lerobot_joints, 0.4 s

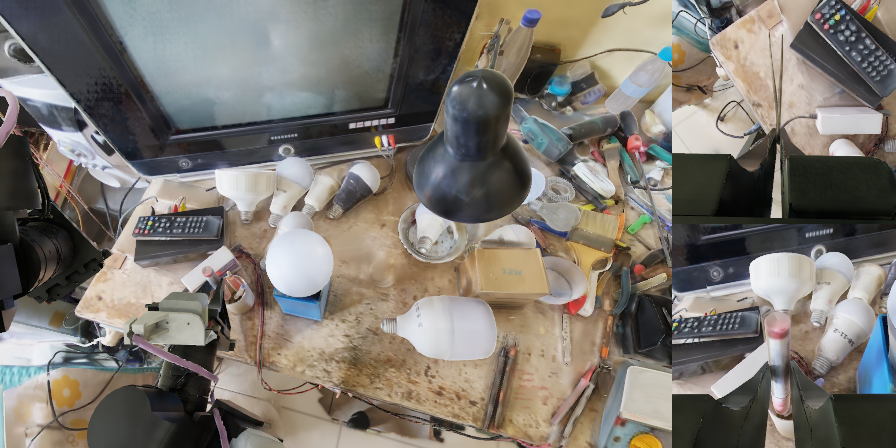R joints 78 117 67 43 68 12, 250 213 147, 98 18 -5, 18 -98 -9, 14. L joints 18 67 71 -61 -22 -30, 231 354 217, 36 52 -78, 82 -58 -1, 2. Camera 145 10 628, 44 9 -89, 20 -98 0
{"right_j1.pos": 78.1, "right_j2.pos": 116.9, "right_j3.pos": 67.2, "right_j4.pos": 42.7, "right_j5.pos": 67.6, "right_j6.pos": 11.6, "right_grip.pos": 16, "left_j1.pos": 18.1, "left_j2.pos": 66.6, "left_j3.pos": 70.9, "left_j4.pos": -61.4, "left_j5.pos": -22.3, "left_j6.pos": -30.0, "left_grip.pos": 3}

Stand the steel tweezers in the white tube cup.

{"right_j1.pos": 78.2, "right_j2.pos": 121.1, "right_j3.pos": 64.8, "right_j4.pos": 46.0, "right_j5.pos": 67.1, "right_j6.pos": 12.0, "right_grip.pos": 0, "left_j1.pos": 18.1, "left_j2.pos": 66.6, "left_j3.pos": 70.9, "left_j4.pos": -61.4, "left_j5.pos": -22.3, "left_j6.pos": -30.0, "left_grip.pos": 0}
